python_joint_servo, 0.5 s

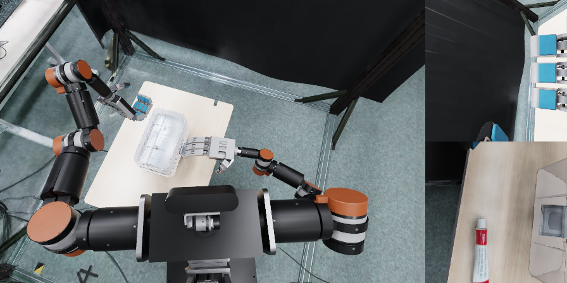R joints 122 -90 27 67 -39 27 -113, 297 -13 107, -5 19 -98, -68 -72 -11, 139, tips -101 -33 150, -163 -199 128, -133 -216 127, -103 -234 125. L joints -162 -87 -101 52 -5 -132 35, 603 321 319, 85 -51 -9, -42 -58 -69, 45, tips -101 64 137, -104 123 138, -76 136 136, -46 147 130. Camera -9 -26 1222, 35 -1 -94, -4 -100 -1
right.servo_j([2.127, -1.567, 0.480, 1.174, -0.676, 0.479, -1.974])
right.gripper.move(0.139)
right.move_thumb(-0.101, -0.033, 0.150)
right.move_index(-0.163, -0.199, 0.128)
right.move_middle(-0.133, -0.216, 0.127)
right.move_ring(-0.103, -0.234, 0.125)
left.servo_j([-2.824, -1.515, -1.763, 0.913, -0.080, -2.304, 0.609])
left.gripper.move(0.045)
left.move_thumb(-0.101, 0.064, 0.137)
left.move_index(-0.104, 0.123, 0.138)
left.move_middle(-0.076, 0.136, 0.136)
left.move_ring(-0.046, 0.147, 0.130)

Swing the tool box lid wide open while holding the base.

right.gripper.move(0.142)
right.move_middle(-0.132, -0.215, 0.127)
right.move_ring(-0.103, -0.233, 0.125)
left.servo_j([-2.829, -1.625, -1.411, 1.099, 0.133, -2.313, 1.079])
left.gripper.move(0.046)
left.move_thumb(-0.102, 0.064, 0.137)
left.move_index(-0.104, 0.122, 0.138)
left.move_middle(-0.076, 0.137, 0.136)
